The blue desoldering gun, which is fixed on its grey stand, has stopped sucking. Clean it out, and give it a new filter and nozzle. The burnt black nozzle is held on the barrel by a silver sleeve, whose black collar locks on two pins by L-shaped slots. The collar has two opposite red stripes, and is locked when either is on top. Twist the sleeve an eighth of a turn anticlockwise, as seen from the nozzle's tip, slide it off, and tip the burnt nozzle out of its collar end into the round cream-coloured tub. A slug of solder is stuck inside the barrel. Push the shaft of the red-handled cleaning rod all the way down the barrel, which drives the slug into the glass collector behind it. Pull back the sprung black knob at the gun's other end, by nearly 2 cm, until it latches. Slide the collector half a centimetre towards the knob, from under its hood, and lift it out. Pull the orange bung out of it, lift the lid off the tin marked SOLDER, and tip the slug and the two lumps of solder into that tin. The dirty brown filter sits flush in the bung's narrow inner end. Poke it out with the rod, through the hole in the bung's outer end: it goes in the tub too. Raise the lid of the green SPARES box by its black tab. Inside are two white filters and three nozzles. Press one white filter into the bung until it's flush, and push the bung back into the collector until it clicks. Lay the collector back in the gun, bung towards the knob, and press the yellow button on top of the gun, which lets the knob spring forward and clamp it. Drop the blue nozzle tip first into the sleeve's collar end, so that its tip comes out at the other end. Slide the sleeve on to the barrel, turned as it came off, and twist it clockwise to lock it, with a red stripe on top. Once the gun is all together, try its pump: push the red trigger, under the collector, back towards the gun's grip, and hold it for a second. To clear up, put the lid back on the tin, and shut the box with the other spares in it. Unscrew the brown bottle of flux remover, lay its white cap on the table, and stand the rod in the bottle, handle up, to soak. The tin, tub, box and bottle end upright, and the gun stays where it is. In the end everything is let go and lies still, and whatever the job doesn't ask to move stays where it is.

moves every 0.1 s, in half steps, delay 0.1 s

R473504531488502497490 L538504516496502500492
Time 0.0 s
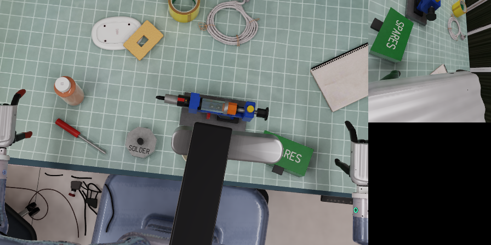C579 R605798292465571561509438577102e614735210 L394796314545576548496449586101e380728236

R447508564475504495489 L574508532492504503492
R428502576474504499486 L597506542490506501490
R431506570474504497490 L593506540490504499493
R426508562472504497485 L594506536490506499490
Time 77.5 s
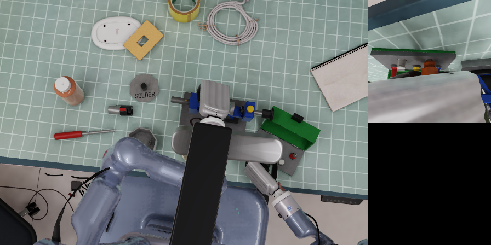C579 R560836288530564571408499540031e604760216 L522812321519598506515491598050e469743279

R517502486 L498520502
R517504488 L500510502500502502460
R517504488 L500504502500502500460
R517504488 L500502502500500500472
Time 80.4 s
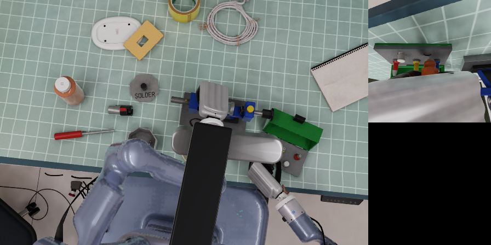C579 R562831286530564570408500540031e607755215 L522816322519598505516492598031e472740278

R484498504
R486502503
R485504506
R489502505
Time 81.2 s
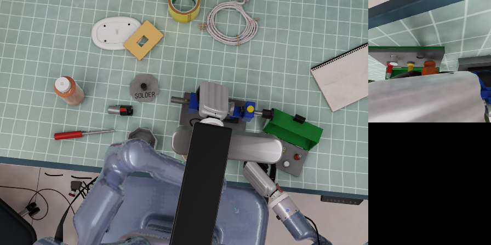C579 R558833287530564570408500540031e605758215 L522816322519598505516492598031e472740278

R496514500
R496512500
R496508500
R496510498
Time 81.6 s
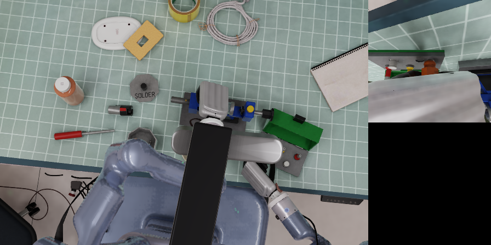C579 R558835288530564570408499540031e604760215 L522816322519598505516492598031e472740278

R496510498
R496510500
R498510500
R498514498
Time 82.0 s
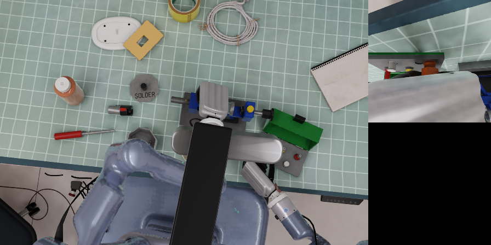C579 R558836288530564571408499540031e603761215 L522816322519598505516492598031e472740278

R500500500500500500490
hold
hold
hold
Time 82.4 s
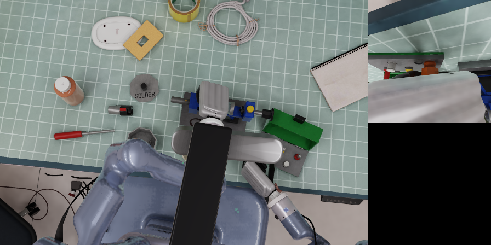C579 R558836288530564571408498540031e603761216 L522816322519598505516492598031e472740278

R500496500
R500490500
R500490502
R500496502
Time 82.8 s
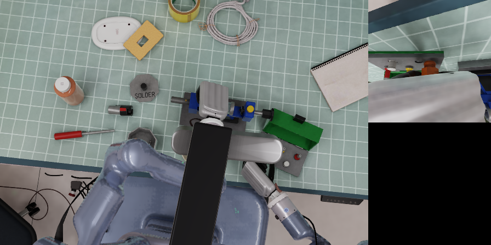C579 R558835288530564571408499540031e604760215 L522816322519598505516492598031e472740278

hold
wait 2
R498456500 L500478500
R500412500 L500456500
R493406511496504515490 L502444500
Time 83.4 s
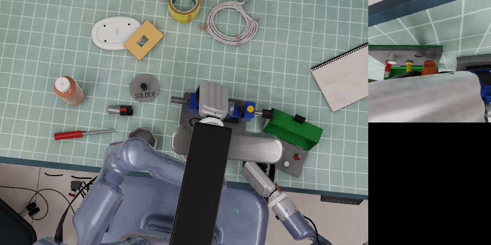C579 R558829288530564571408499540031e606756215 L522813322518598505516492598031e471738279

R486424520487508526490 L502444498
R473436529482510534490 L492448501498500500490
R468442536478512543490 L480452502496498498490
R464448538478510543490 L442462506487496495490
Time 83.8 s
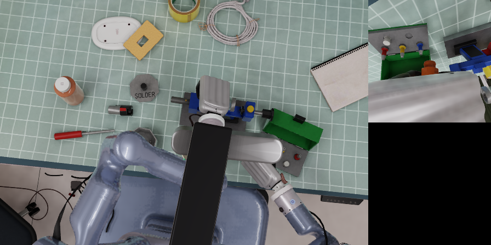C579 R554814292519576562413484547031e611744217 L521802322519598505516492598031e468730282

R466448540478510541490 L409472510481494494490
R466454540480512538490 L401476515479494494490
R466460540482512536490 L415478511481496494490
R451466550474512543490 L430480508485496496490
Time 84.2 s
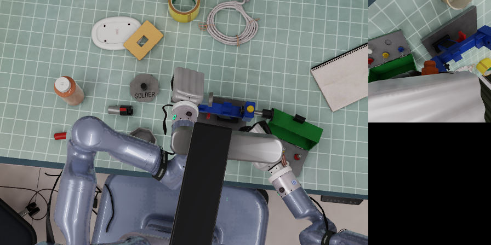C579 R546804301496589546427466560031e611738225 L502796324523597492512506599031e448722287

R442468563471516549490 L438484507485496496490
R433476568473520547490 L468490503492498497490
R428488564473524545490 L492496501
R436488545476526543490 L506500495
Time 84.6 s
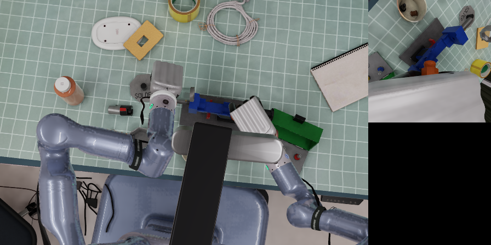C579 R536799313474591531447459575031e608739234 L493794326524596487510511599031e437718287

R451484531482528536490 L504502496
R456482519482530534490 L504502496
R453478515484532534490 L502502496
R457478511485532532490
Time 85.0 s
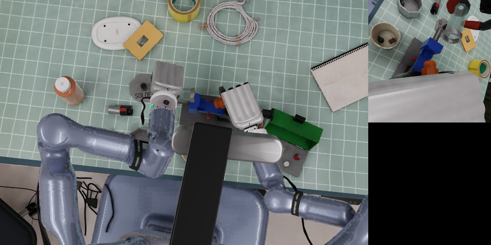C579 R526796319457586526476461589031e600746244 L494794325524596486510511599031e437718287

R461478508485530532490
R469482507487526528490
R475484507490522521490
R484492502495512511490
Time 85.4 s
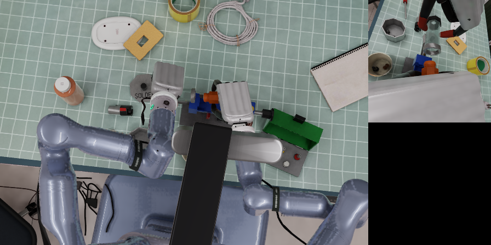C579 R519792321445579529503468595031e591753250 L494794325524596486510512599031e437718287

R492496499
hold
hold
hold
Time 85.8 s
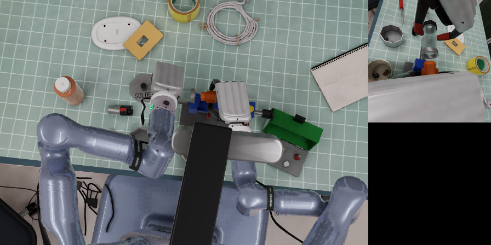C579 R518792321444577529507469595031e588755252 L494794325524596486510512599031e437718287

hold
R492500501
R486502502
R484504502
R486506503
R484504504
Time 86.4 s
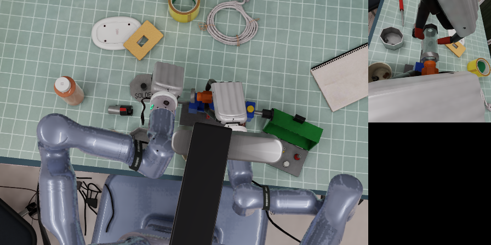C579 R515792321444577529507469595031e586756253 L494794325524596486510512599031e437718287

R484502504
R484502502
R484502502
R482502502
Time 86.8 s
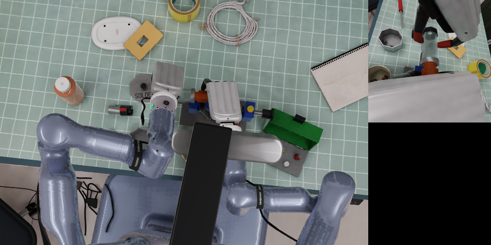C579 R512793322444578529507469595031e582758255 L494794325524596486510512599031e437718287

R482500502
R486500500
R490500501
R484502502
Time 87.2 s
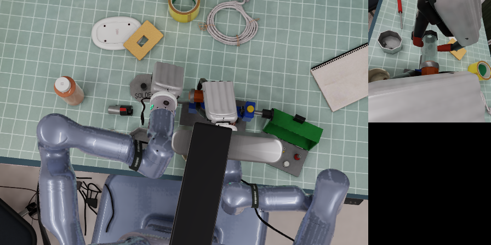C579 R510793322444578530507469595031e580758256 L494794325524596486510512599031e437718287

R482502500
R482500498 L506498497
R486500498 L508498497
R488500497 L510498497
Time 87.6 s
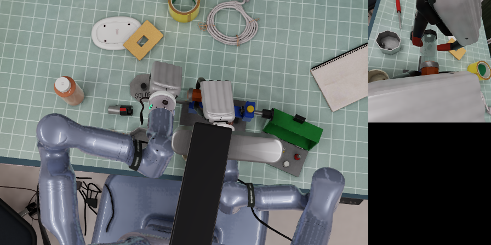C579 R509793323445578530508469595031e578759257 L493794326523596487509511599031e437718287

R488500497 L510498497
R488500497 L510498497
R488500497 L510498497
R488500497 L512498497
R488500497 L512498497
R488500497 L512498497
R489498495500496500525 L512498497
R489498495500496500525 L512498497
R489498495500496502520 L512498497
R498500500500498500506
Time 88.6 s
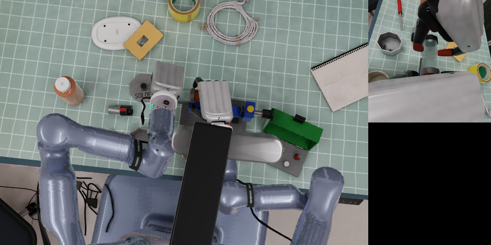C579 R507793322444578529506469595044e577759257 L494794325524596486510512599031e437718287

hold
hold
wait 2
R537488492
R573474484
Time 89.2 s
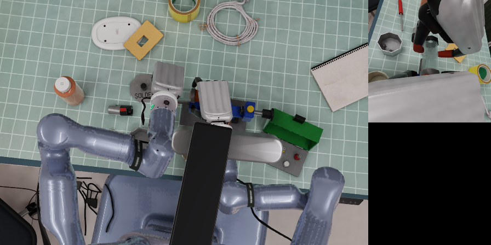C579 R508792322444578529505469595045e580758256 L494794325524596486510512599031e437718287

R591492488505496489490
R587516489508488483490
R587536489510484477480 L535498508511512493490
R587542491511482473484 L570496517521524488490
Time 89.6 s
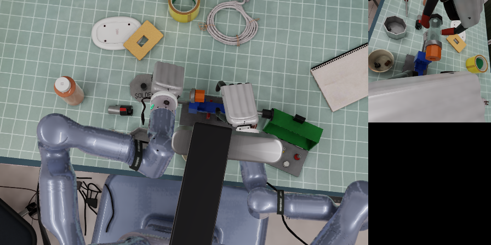C579 R525792320449581529497464593035e595750247 L495793326525596488512510599031e438719287

R582542491509484475484 L581506503523524493490
R576538492510486477489 L578516494524516501490
R564532493508486481488 L564530481517502510490
R556530494506488483492 L552538476510490515490
